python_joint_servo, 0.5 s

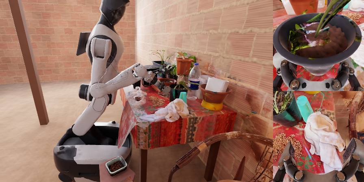R joints -89 -74 91 -127 -75 2 64, 454 -254 182, 80 9 -59, 13 -99 3, 120. L joints 129 -67 -99 -92 88 -28 44, 245 302 64, 87 -48 -10, -48 -88 0, 100. Camera 224 -1278 549, 1 94 -34, 100 -1 0
right.servo_j([-1.562, -1.283, 1.591, -2.216, -1.312, 0.028, 1.125])
right.gripper.move(0.120)
left.servo_j([2.253, -1.171, -1.727, -1.605, 1.533, -0.496, 0.767])
left.gripper.move(0.100)

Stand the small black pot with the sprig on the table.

left.servo_j([2.253, -1.173, -1.722, -1.605, 1.537, -0.496, 0.767])
left.gripper.move(0.070)
